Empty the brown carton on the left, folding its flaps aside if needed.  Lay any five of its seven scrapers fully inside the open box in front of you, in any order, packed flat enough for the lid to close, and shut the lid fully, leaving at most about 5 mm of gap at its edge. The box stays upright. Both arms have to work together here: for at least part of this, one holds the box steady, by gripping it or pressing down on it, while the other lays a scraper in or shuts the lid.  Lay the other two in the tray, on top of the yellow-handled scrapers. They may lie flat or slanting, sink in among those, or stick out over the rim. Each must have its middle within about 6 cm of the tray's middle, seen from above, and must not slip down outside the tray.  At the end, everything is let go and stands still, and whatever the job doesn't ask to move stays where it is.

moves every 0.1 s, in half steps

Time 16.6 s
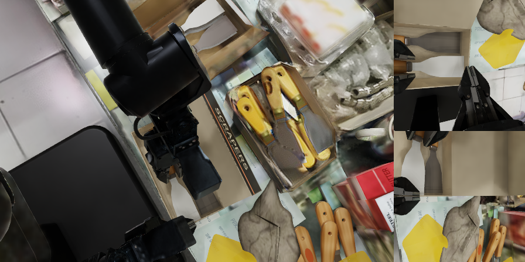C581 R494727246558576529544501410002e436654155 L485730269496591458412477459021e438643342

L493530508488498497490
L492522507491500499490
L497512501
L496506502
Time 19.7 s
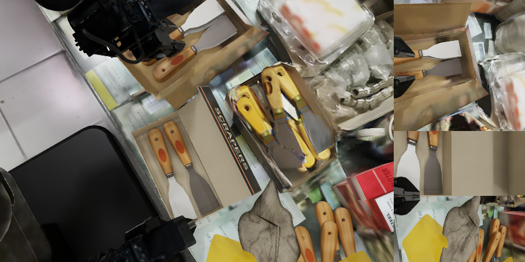C581 R494727246558576529544501410002e436654155 L486717333540588527547505412028e388655342

L498514540502466504500
L497510526501476503500
L499504513502488501500
hold
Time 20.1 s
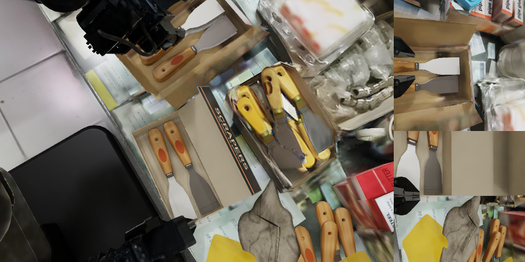C581 R494727246558576529544501410002e436654155 L486718338534588533559507420028e389657339

hold
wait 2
L507520508
L512538519
L510546515
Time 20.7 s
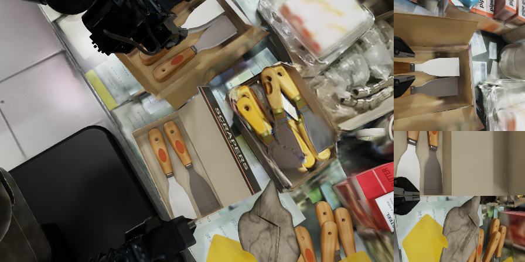C581 R494727246558576529544501410002e436654155 L487723341534588533559507420028e390658338

L506546506
L501536498
L499526497
L501514498
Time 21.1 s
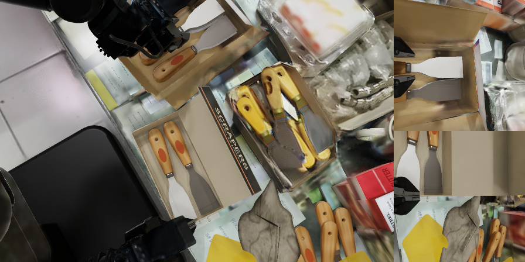C581 R494727246558576529544501410002e436654155 L488730341534588533559508420028e391659337

L501506498
hold
hold
hold
L500500500498500499472
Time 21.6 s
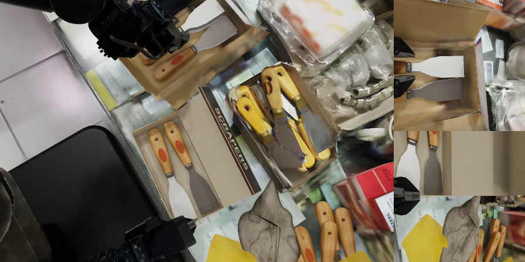C581 R494727246558576529544501410002e436654155 L488730341534588533559507420025e391659337

L500500500498500499472
L500500500500498500479
L497500501500498500479
L498500499500500500479
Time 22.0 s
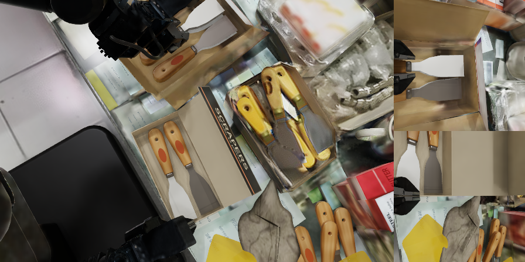C581 R494727246558576529544501410002e436654155 L488730341534588533560507420021e391659337

L498476499
L498452499
L503418490501510498490
L503396479502522497490
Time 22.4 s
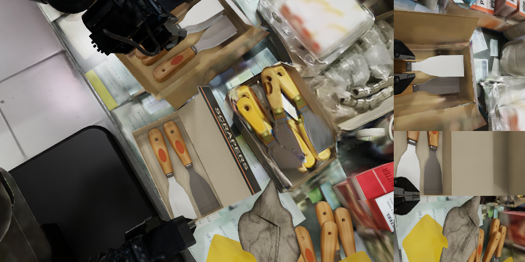C581 R494727246558576529544501410002e436654155 L487719338535588531555507417021e390657340

L508392458506540494490
L507402444508554493490
L504418429508560493490
L502428425507560492490e513478526
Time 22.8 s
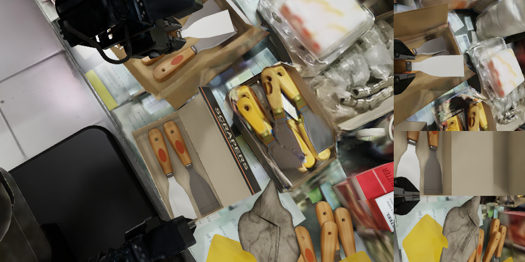C581 R494727246558576529544501410002e436654155 L488702326548586519521509403021e391651347

L497444417506562494490
L493454415507562492490
L489468411509562492490
L483480405509562492490
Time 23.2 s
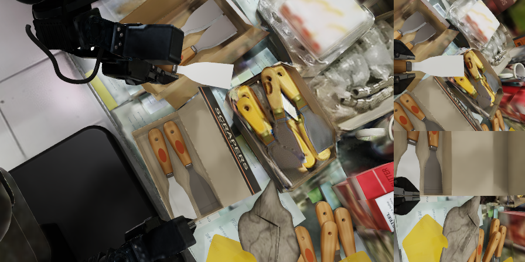C581 R494727246558576529544501410002e436654155 L486694308557582499478514404021e394648350

L483496400508562493490
L485508401507562495490
L494528406509560501490e559482518
L500544415512560503490e578478517
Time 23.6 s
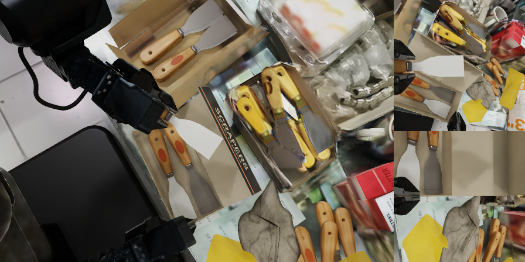C581 R494727246558576529544501410002e436654155 L485698289554582480440520423021e403646352

L517566431516556505490
L522580441520552509490
L525580457520544509490
L526570467518538506490
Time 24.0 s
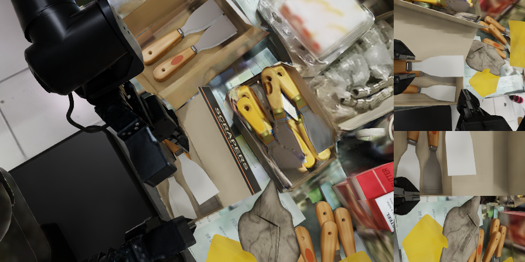C581 R494727246558576529544501410002e436654155 L489711278542587473418523447021e420643351

L517552482514526504490
L512534486511518502490
L506516494504508500490
L501504498
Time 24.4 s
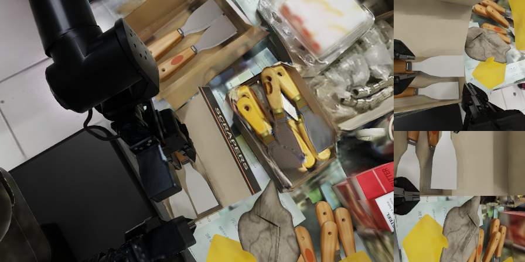C581 R494727246558576529544501410002e436654155 L491718275537589474412525461021e430642349

hold
hold
L504524498
L504546493
L500556493497500501490
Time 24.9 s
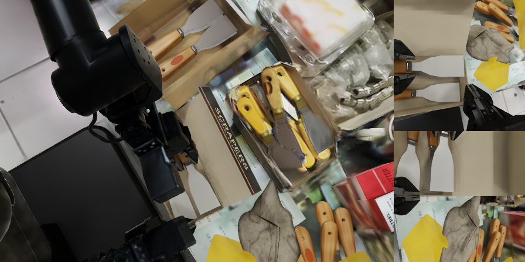C581 R494727246558576529544501410002e436654155 L492724274538589473412526460021e430643348

L496552495494500499490
L496540500
L494532503496500500490
L497516501
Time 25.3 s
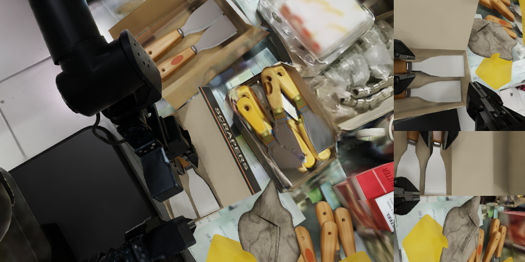C581 R494727246558576529544501410002e436654155 L492731273539587470412525460022e428645347

L495508504
hold
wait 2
L500500500500500500514
L500500500500500500506
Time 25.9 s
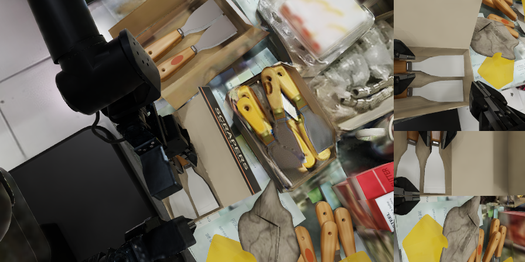C581 R494727246558576529544501410002e436654155 L492731274539587470412525460025e427645347

L500500500500500500505
hold
hold
hold
L495474504
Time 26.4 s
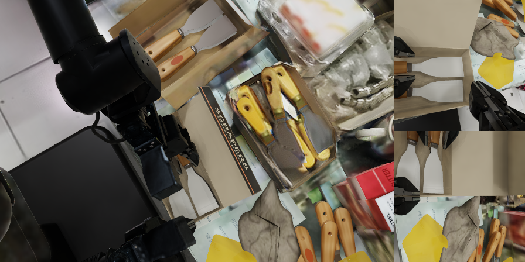C581 R494727246558576529544501410002e436654155 L491731274539587470412525460028e426645348

L491448508
L493426533496480500500
L491418555492458502500
L493432568488446505500
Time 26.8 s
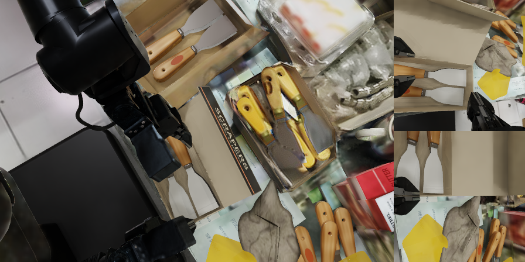C581 R494727246558576529544501410002e436654155 L489717282542587475421522443028e419644351

L496448567486442504500
L498470572488438505500e420538482
L499480571486436504500e425542473
L499494571486436504500
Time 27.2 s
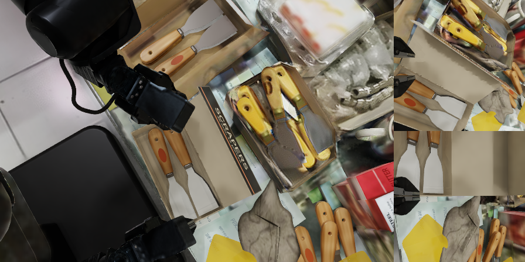C581 R494727246558576529544501410002e436654155 L489711296548587487452514413028e405650349

L500504576488436505500
L502512573486436504500
L504514569486434501500
L502518568487436502500
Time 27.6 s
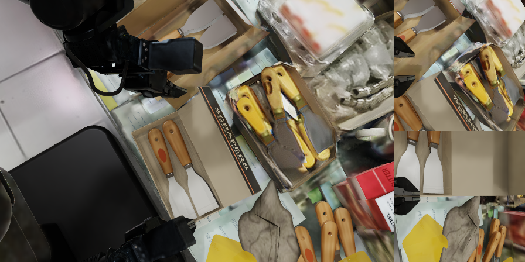C581 R494727246558576529544501410002e436654155 L490712311550587503496506400028e395655343

L501520567487436502500
L504522565486436501500
L504524562486436501500
L503522555488444500500
